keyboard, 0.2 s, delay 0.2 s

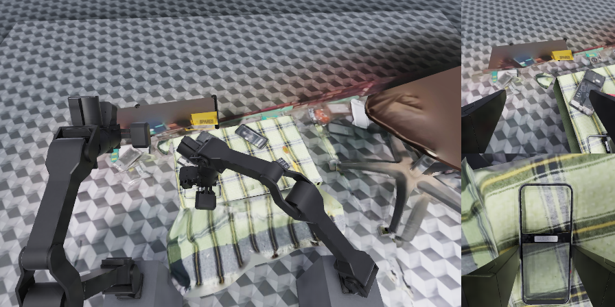R -110 848 405, -21 98 0, -1 0 100, 49. L -308 600 465, 0 67 74, 100 0 0, 86. Camera 862, -2 84 54, 100 3 0

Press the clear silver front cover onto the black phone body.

R> x6
